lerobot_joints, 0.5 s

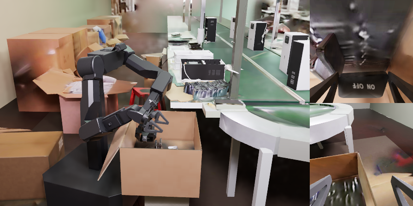R joints -10 20 -13 -108 -24 7 52, 488 -346 25, 94 2 -34, 2 -100 1, 99. L joints 66 9 -121 78 83 21 -75, 289 -81 -214, -9 27 -96, -96 -28 2, 83. Camera 902 -1604 631, -32 88 -34, 94 34 0
{"right_j1.pos": -10.0, "right_j2.pos": 20.2, "right_j3.pos": -13.4, "right_j4.pos": -108.5, "right_j5.pos": -23.6, "right_j6.pos": 6.6, "right_j7.pos": 51.8, "right_grip.pos": 99, "left_j1.pos": 66.5, "left_j2.pos": 9.1, "left_j3.pos": -121.2, "left_j4.pos": 78.0, "left_j5.pos": 83.4, "left_j6.pos": 21.2, "left_j7.pos": -74.7, "left_grip.pos": 83}

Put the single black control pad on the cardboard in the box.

{"right_j1.pos": -10.0, "right_j2.pos": 20.2, "right_j3.pos": -13.4, "right_j4.pos": -108.5, "right_j5.pos": -23.6, "right_j6.pos": 6.6, "right_j7.pos": 51.8, "right_grip.pos": 99, "left_j1.pos": 66.4, "left_j2.pos": 8.7, "left_j3.pos": -120.5, "left_j4.pos": 77.5, "left_j5.pos": 82.9, "left_j6.pos": 21.1, "left_j7.pos": -75.2, "left_grip.pos": 97}
